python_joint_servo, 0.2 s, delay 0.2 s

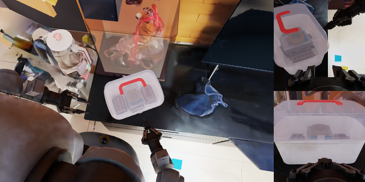R joints -107 70 38 92 9 23 -31, 239 -234 69, 77 48 -43, 53 -85 0, 0. L joints 26 -25 59 -123 -31 17 9, 213 9 167, 11 -72 -69, -99 -15 0, 38. Camera 60 -241 908, 35 8 -93, 23 -97 0
right.servo_j([-1.866, 1.227, 0.660, 1.611, 0.159, 0.400, -0.543])
right.gripper.move(0.000)
left.servo_j([0.460, -0.429, 1.038, -2.151, -0.536, 0.290, 0.162])
left.gripper.move(0.038)

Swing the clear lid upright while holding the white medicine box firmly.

right.servo_j([-1.873, 1.243, 0.650, 1.708, 0.134, 0.326, -0.519])
left.gripper.move(0.036)
